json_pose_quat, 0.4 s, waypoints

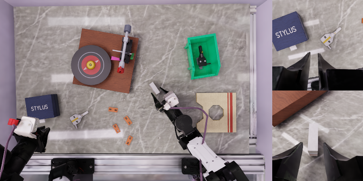R 350 -87 55, 79 54 -27, 56 -83 0, 42. L 216 344 192, 62 -13 -77, -21 -98 0, 14. Camera 359 1 856, 0 1 -100, 0 -100 -1
{"right": {"position": [0.350, -0.087, 0.055], "rotation": [0.179, -0.762, -0.235, -0.577], "gripper": 0.042}, "left": {"position": [0.216, 0.344, 0.192], "rotation": [0.036, 0.935, -0.098, 0.338], "gripper": 0.014}}

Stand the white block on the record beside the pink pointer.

{"right": {"position": [0.351, -0.086, 0.041], "rotation": [0.185, -0.759, -0.230, -0.580]}, "left": {"rotation": [0.037, 0.935, -0.099, 0.339], "gripper": 0.015}}
